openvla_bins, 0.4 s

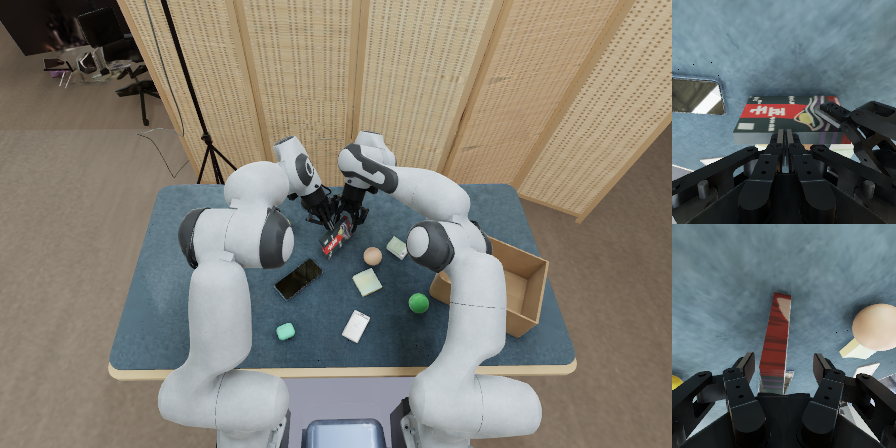R 29 5 1336, -25 89 38, 77 42 -48, 60. L -24 4 1297, 40 76 52, 65 -63 43, 1. Camera 1189, 2 -56 -83

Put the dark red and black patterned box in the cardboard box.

128 128 128 128 128 128 180 128 128 128 128 128 128 1
